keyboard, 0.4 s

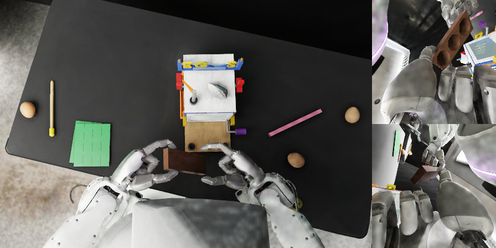R 54 865 14, -100 5 -4, 3 -20 -98, 71, tips -57 -55 200, -55 -141 201, -24 -78 96, -5 -82 91, 16 -87 80. L -35 807 24, 100 7 7, -8 20 98, 52, tips -50 65 199, -50 128 200, -25 77 99, -5 79 94, 14 83 85. Camera 1012, 0 99 15, 100 0 0

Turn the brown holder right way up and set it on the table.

R> d10 r1 z2 L> x22
